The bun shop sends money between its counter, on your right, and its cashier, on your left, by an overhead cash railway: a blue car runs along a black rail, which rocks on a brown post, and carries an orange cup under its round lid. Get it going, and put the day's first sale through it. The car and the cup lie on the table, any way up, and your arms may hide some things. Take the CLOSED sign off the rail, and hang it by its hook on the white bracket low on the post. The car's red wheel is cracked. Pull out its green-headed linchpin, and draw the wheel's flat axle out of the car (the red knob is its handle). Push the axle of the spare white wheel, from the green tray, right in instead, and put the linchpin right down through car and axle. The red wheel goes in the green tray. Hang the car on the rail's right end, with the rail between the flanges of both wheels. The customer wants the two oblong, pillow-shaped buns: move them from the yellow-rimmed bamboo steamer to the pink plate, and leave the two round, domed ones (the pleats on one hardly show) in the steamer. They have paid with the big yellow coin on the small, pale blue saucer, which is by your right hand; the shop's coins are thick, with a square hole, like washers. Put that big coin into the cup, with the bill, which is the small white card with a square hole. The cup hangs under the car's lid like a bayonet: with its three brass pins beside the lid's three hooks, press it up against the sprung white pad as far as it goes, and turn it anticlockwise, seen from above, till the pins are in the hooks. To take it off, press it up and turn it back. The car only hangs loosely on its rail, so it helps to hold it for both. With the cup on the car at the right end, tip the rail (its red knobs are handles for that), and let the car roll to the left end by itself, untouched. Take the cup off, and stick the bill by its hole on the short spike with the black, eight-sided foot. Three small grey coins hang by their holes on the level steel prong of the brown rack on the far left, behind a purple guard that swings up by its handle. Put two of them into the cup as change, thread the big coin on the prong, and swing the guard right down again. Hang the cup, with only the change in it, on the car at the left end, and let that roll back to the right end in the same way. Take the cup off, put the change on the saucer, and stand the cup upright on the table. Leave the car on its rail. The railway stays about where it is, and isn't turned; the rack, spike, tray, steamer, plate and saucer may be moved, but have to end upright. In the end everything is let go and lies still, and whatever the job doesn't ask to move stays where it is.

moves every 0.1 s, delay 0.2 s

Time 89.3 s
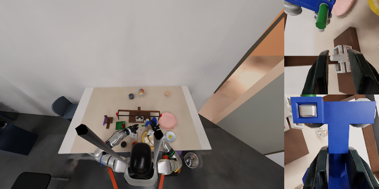C551 R522724356455501589535408519020e567739278 L495730345574536557492589455025e425719289

R502488491499503523490
R502489491498503523490
R502489491498502523490
R501490491499502522490
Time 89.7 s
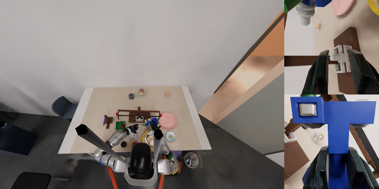C551 R523719353461488591559421515020e562744275 L495730345573536558492589455025e425719289

R501490490499502522490
R500491490499502522490
R500492492499501523490
R499494494499501523490
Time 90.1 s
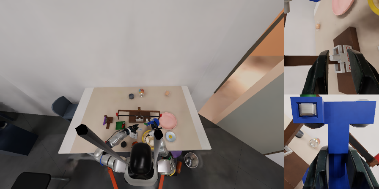C551 R525715351471478593578439510020e556747272 L495730345573536557492589455025e425719289

R499496496498501523490
R497496497498501522490
R496501501497500522490
R496504504497500522490
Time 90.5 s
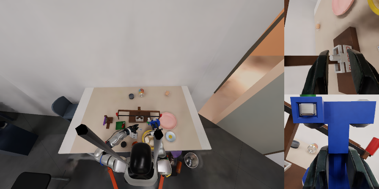C551 R527712350484471594592461504020e549750270 L495730345573536557492589455025e425719289

R495507508497500521490
R495505508499500519490
R494504507499499516490
R492502503500497510490
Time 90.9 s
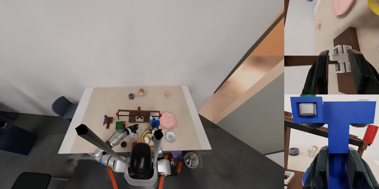C551 R529713353496471596599484499020e542751271 L495730345573536557492589455025e425719289

R491501502500497509490
R491501503500497510490
R491501502500497509490e492500501 Le500500500
R492502502500497509490
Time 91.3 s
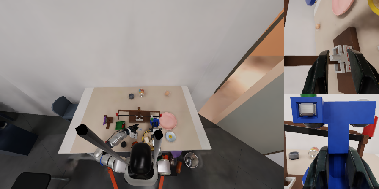C551 R530714355501471596600495497020e538751272 L495730345573536557492589455025e425719289

R492502501500497506490e498500501 Le500500500
R493503503499498509490
R492502501499498507490
R493502500499498505490
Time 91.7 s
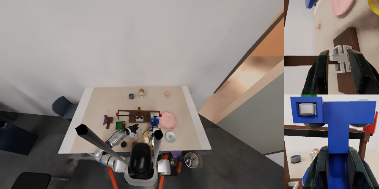C551 R530715356504471596600501497020e536751272 L495730345573536557492589455025e425719289

R492502499499497502490
R492502499499497502490
R492502499499497502490
R492502499499497502490
R492502499500497502490
R492502499499497502490
R492502499499497502490
R492502499499497502490
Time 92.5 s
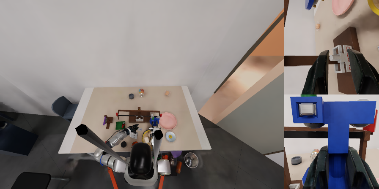C551 R530715357505471596600504496020e536751273 L495730345573536557492589455025e425719289

R492502499499497502490
R492501498500497502490e506500500
R492500498500496502490e520499505
R492501499500496501490e533497509
R493501499500497502490e530496509
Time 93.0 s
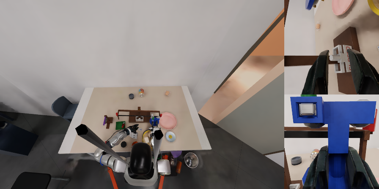C551 R530715357505472596600504496020e538751274 L495730345573536557492589455025e425719289

R494500499500497503490e515497505
R494499498500497503490
R496498498
R496497498
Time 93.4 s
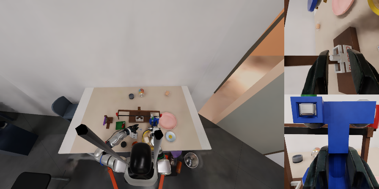C551 R529716357504473596600505497020e546750275 L495730345573536557492589455025e425719289

R497497498
R498497499
R499498499
hold
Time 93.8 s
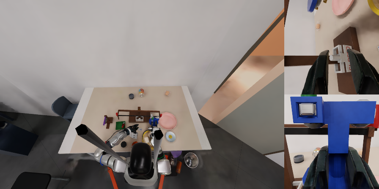C551 R528716357504473596600506498020e546750275 L495730345573536557492589455025e425719289

hold
hold
hold
hold
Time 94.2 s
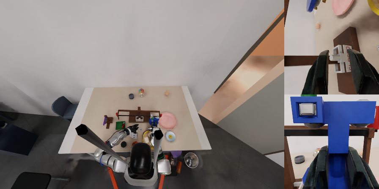C551 R528715357503472596600506498020e546750276 L495730345573536557492589455025e425719289

R499500503
R499500506
R499501506
R500502507
R500501507
R500500506
R501501506499500501490
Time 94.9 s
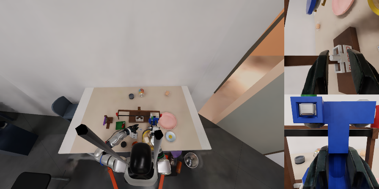C551 R528715359503472596600506499020e545750277 L495730345573536557492589455025e425719289

R500500508
R500500507
R500501507
R500502508
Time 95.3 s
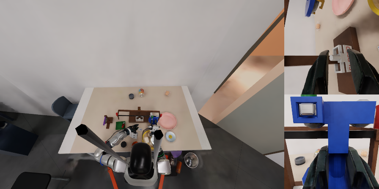C551 R527715361503472596600507499020e545750279 L495730345573536557492589455025e425719289

R500501506
R500500504
hold
hold
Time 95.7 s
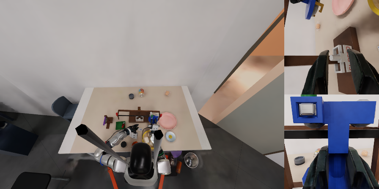C551 R527716362503473596600507499020e545749280 L495730345573536557492589455025e425719289

hold
hold
hold
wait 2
R501501500
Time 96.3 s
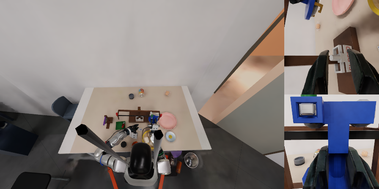C551 R527715363503473596600507499020e544749281 L495730345573536557492589455025e425719289

R501501501500499500490
R501503501
R500506500
R500507499
R500508499
R499505499
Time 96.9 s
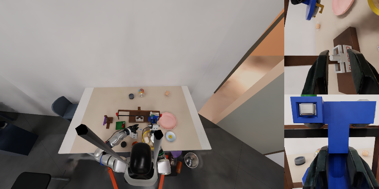C551 R528717363503473596600508499020e545749280 L495730345573536557492589455025e425719289

R499503499
hold
hold
hold
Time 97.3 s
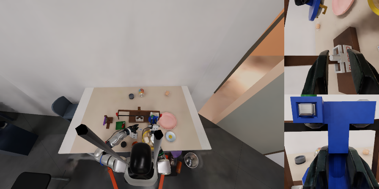C551 R527718363502473596600508500020e545750280 L495730345573536557492589455025e425719289

hold
hold
hold
hold
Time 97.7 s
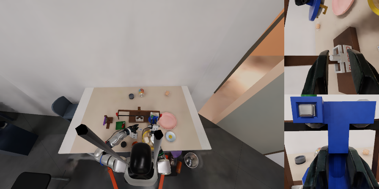C551 R527718363502472596600508500020e545750279 L495730345573536557492589455025e425719289

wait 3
R500500500500500500514
R500500500500500500511
R500500500500500500509
hold
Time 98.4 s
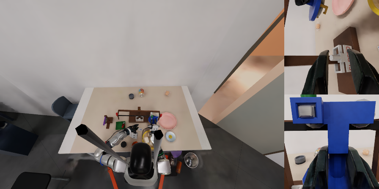C551 R527718363502472596600507500030e545750279 L495730345573536557492589455025e425719289

hold
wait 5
R501504486
R501508471
R501507461
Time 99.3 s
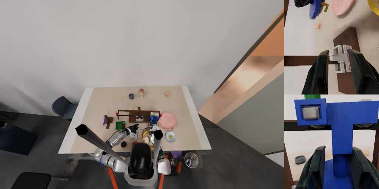C551 R527719362502473596600507500030e545750277 L495730345573536557492589455025e425719289

R499500472
R501496480499495495500
R504497485495490490500
R507501485491487486500
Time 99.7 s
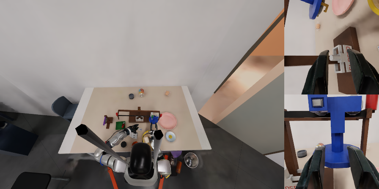C551 R528721351500473596600505501030e549750267 L495730345573536557492589455025e425719289

R507502487490487486500
R506503490490488486505
R505505492489489485505
R504506494488490484505
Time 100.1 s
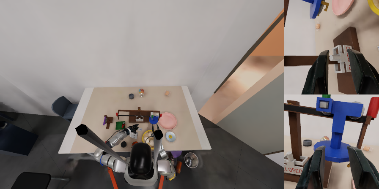C551 R529721346481485597598487517031e559746264 L495730345573536557492589455025e425719289

R504507495487491484500
R503507496487491484500
R503508496487492483500e528473515
R504510497487492482500e528469515
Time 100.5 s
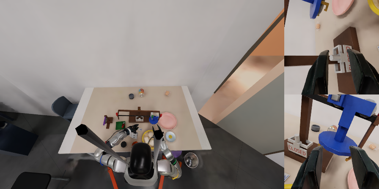C551 R529723344466503594590471533036e568739267 L495730345573536557492589455025e425719289

R504510496487492483500
R503509496488492485506
R504509497488492484506
R506509497488493483505
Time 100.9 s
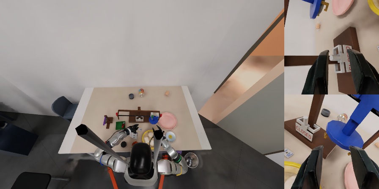C551 R529725342458524587577458548038e577729273 L495730345573536557492589455025e425719289

R507510498487494482500e513463515
R507510498487494483500e511461514
R507511498486493483500
R506511498486493484500
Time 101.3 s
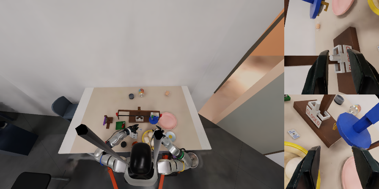C551 R529727341456545578559449563042e580719279 L495730345573536557492589455025e425719289

R507510498487494483500
R508510498487494483506
R509512497487495483506
R510513498488496482505
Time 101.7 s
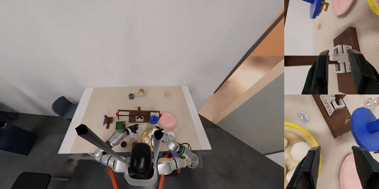C551 R528730338457564564539449577045e581708285 L495730345573536557492589455025e425719289

R510513498489496481500
R510513498490495481500
R510514497490495481500
R509514497491495481505
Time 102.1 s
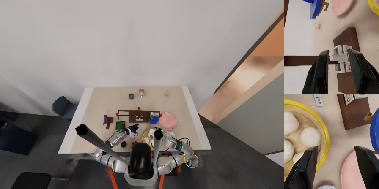C551 R529734336467580550519453586049e578701292 L495730345573536557492589455025e425719289

R508513498492495481505
R508513498492496481500
R508513498492496482500
R507512499492495482500e482482516
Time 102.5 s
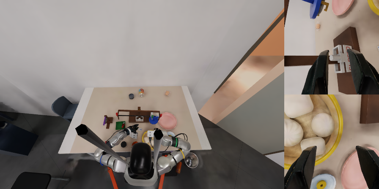C551 R530739333483591537498462593054e573696299 L495730345573536557492589455025e425719289

R507511499493495482500e481482515
R505511498492494482506
R505513496491494482506
R504506502497498489500
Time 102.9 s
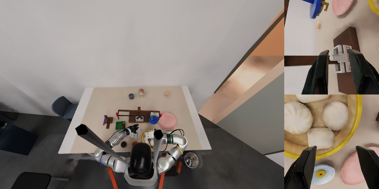C551 R531745330501597525480476595056e567691305 L495730345573536557492589455025e425719289

R503504503498498490500
R501503503498498491500
R501503504498497489500
R501503504498497491500
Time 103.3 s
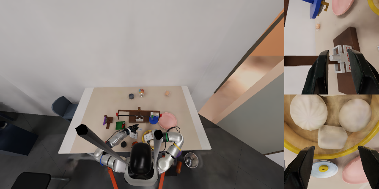C551 R532748328515597517470488594059e561689309 L495730345573536557492589455025e425719289

R500502504498497491500
R499502503498497491500
R499501504499498493500
R498498506501500497500
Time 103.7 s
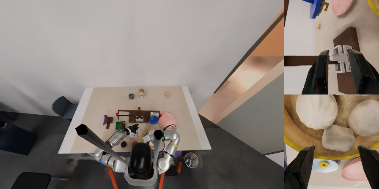C551 R532751326527595513462498593059e555688312 L495730345573536557492589455025e425719289

R498496507e495493499
R497495508503502501500e497493499
R497496505502502502500
R497497505502502502500
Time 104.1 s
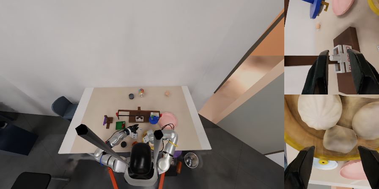C551 R533751326531594512461501592059e552687313 L495730345573536557492589455025e425719289

R497497505
R498498503
R499498502
hold
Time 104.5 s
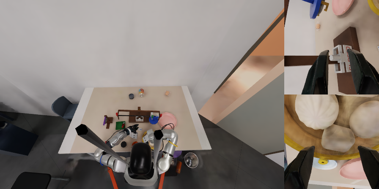C551 R532751327530594513462499593059e552687313 L495730345573536557492589455025e425719289

hold
hold
hold
R501506501502504494500
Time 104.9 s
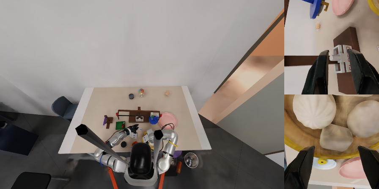C551 R532751328530594513462499593059e550687313 L495730345573536557492589455025e425719289

R502512502504508489500
R505516502504510487500
R510514504504511489500
R509510503503508492500
R508509502502505495500
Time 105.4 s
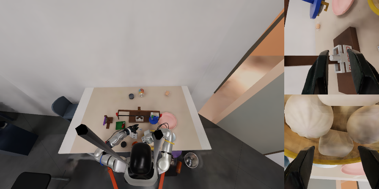C551 R532755328542590514470500595059e544691316 L495730345573536557492589455025e425719289

R507508501501502498500
R506508501
R506508502e500500500
R505508502e499499500
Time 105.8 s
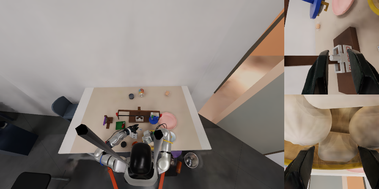C551 R534758328546588513474500597059e542694317 L495730345573536557492589455025e425719289

R505508498
R503506498499500499483
R502504498499500499483
R501503498499500499490
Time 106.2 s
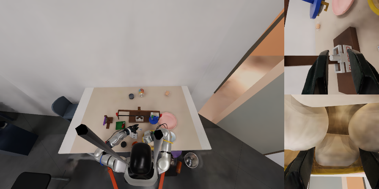C551 R535760330546588514474498596053e543694317 L495730345573536557492589455025e425719289

R501502498
R501502498
R501502498
R501501498
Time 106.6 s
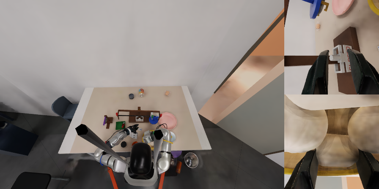C551 R535760330547587514474498596045e543692316 L495730345573536557492589455025e425719289

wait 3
R506479501500498500500
R511458503500497500500
R521460506500491500500
R530477507498487500500
R536489509498484499500
R524493508499487499500
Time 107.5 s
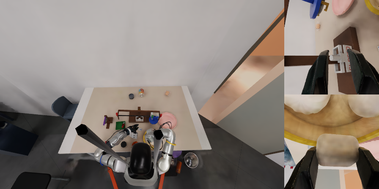C551 R543748331545587517468498595045e549681311 L495730345573536557492589455025e425719289

R524495510499486499500
R528494514499484499500
R534492517500483499500
R531499523500483497500
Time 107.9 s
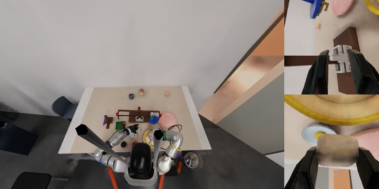C551 R553745334542588523455498589045e559677304 L495730345573536557492589455025e425719289

R528505529500484497500
R526506532500486498500e516517497
R520509535501488499500e511521504
R512511540502489499500
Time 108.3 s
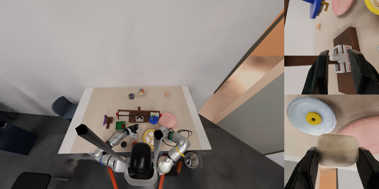C551 R563747342538588528440500580045e565678300 L495730345573536557492589455025e425719289

R506512544503489498500
R504505534504493499500
R506507531503494500500
R505510532503494500500e494520513
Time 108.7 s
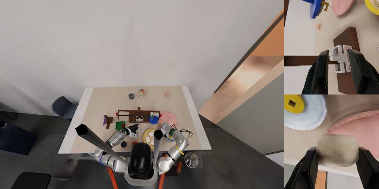C551 R567753353536588531432501573045e566685304 L495730345573536557492589455025e425719289

R505513533502494500500e491524515
R505507530503495500500
R503499523504496500500
R504502514503498499500
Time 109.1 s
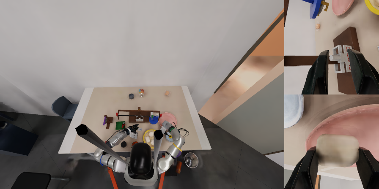C551 R569760361533588533428501569045e563692308 L495730345573536557492589455025e425719289

R503505508
R501507507
R503504507
R503503507
